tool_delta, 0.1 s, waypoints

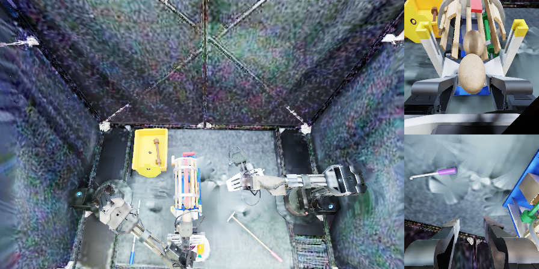R 153 995 276, -10 94 33, -94 1 -33, 30. L -76 1086 121, -3 56 83, 100 1 3, 40. Camera 1236, -1 89 45, 100 1 0

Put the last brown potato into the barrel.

R500501500500500500501 L517503501500499497460
